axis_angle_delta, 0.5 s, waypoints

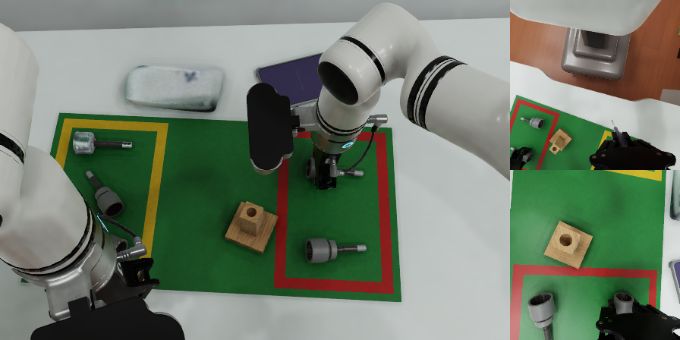R 439 -128 24, 14 -1 -99, 99 -5 14, 31. L 226 113 224, 0 0 -100, -24 97 0, 10. Camera 100 -4 763, 42 -4 -91, -9 -100 0

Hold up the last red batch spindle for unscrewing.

right position: -0.2 0.5 0.0; rotation: 0.50 0.84 0.19 0.8; gripper: 0.0
left position: 0.0 0.0 0.0; rotation: 0.45 0.08 -0.89 0.2; gripper: 0.0
